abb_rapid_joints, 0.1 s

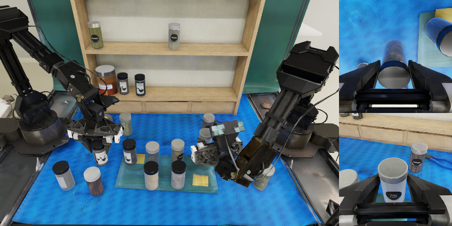R joints 45 31 17 -57 98 142, -90 -126 111, 94 24 -25, 26 -97 3, 41. L joints -27 -6 38 0 59 -111, -128 217 92, 1 2 -100, -11 -99 -2, 42. Camera -621 5 603, 81 -1 -59, 0 -100 2
T_ROB_R: MoveAbsJ [44.8,30.7,17.4,-57.5,98.0,141.8], vmax, fine, tool0;
T_ROB_R: g_MoveTo 40.7;
T_ROB_L: MoveAbsJ [-27.4,-6.4,38.1,-0.1,59.4,-111.0], vmax, fine, tool0;
T_ROB_L: g_MoveTo 42.0;

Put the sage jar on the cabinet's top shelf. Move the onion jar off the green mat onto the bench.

T_ROB_R: MoveAbsJ [43.6,27.2,18.0,-58.2,99.2,139.8], vmax, fine, tool0;
T_ROB_R: g_MoveTo 30.3;
T_ROB_L: MoveAbsJ [-25.6,-8.5,36.1,0.1,62.4,-109.9], vmax, fine, tool0;
T_ROB_L: g_MoveTo 31.7;
